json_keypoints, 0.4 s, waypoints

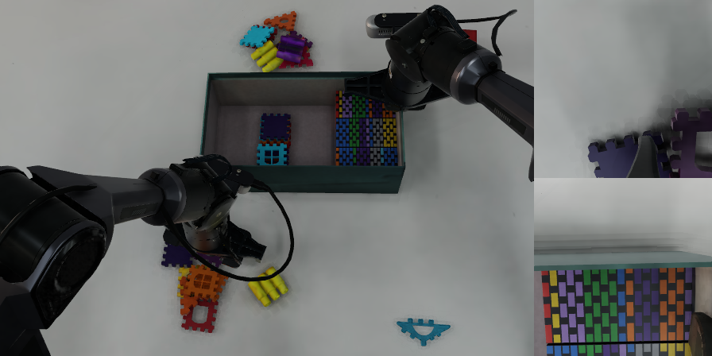R 448 -91 77, 24 -1 -97, -1 -100 0, 2. L 244 188 18, 3 14 -99, -33 -93 -14, 61. Camera -12 24 856, 40 9 -91, 3 -100 -8
{"right": {"points": [420.0, -90.0, 193.7, 448.6, -79.4, 77.1, 448.2, -101.8, 77.1]}, "left": {"points": [240.0, 171.8, 136.9, 230.4, 150.6, 12.4, 257.0, 226.3, 23.8]}}

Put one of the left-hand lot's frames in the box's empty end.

{"right": {"points": [419.9, -90.0, 193.7, 448.4, -80.6, 77.1, 448.1, -100.6, 77.1]}, "left": {"points": [238.9, 171.6, 136.8, 233.7, 162.8, 14.2, 251.5, 213.7, 21.9]}}
